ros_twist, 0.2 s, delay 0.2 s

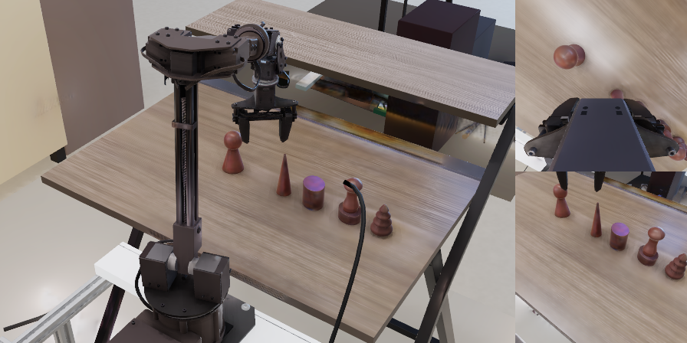R 314 86 103, 1 1 -100, 62 -78 0, 49. Camera -452 -395 680, 68 44 -59, 54 -84 0

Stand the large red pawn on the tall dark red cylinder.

twist: {linear: {x: 0.013, y: 0.053, z: -0.007}, angular: {x: 0.01, y: 0.01, z: 0.04}}
gripper: {position: 0.050}
